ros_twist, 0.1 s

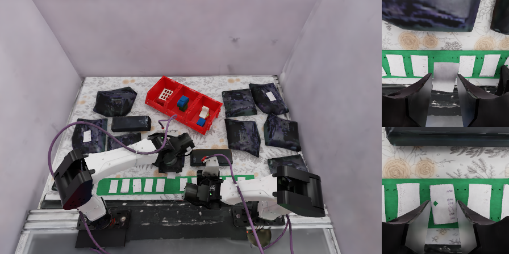R 136 -109 20, 71 -1 -71, 0 -100 1, 36. L 173 37 89, 27 0 -96, 2 -100 1, 37. Camera -126 -34 912, 52 -1 -85, -2 -100 0

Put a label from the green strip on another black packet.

right_twist: {linear: {x: 0.000, y: 0.000, z: 0.000}, angular: {x: 0.00, y: 0.00, z: 0.00}}
right_gripper: {position: 0.026}
left_twist: {linear: {x: 0.226, y: 0.038, z: -0.010}, angular: {x: -0.04, y: -0.01, z: -0.03}}
left_gripper: {position: 0.026}
